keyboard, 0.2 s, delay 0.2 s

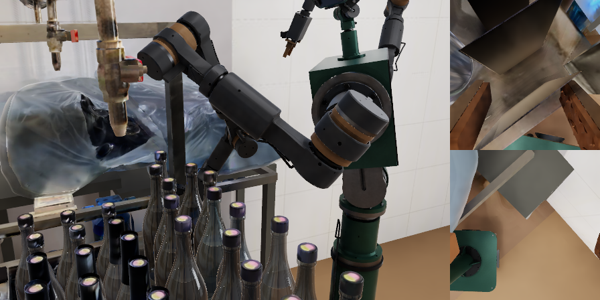R 237 158 1643, -36 93 10, 32 2 95, 72. L -114 529 1047, -50 86 7, 14 0 99, 37. Base. Head 34 40. Camera 606, 0 31 95, 100 0 0

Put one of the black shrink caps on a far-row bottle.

L> d6 r5 w1 e2 x6
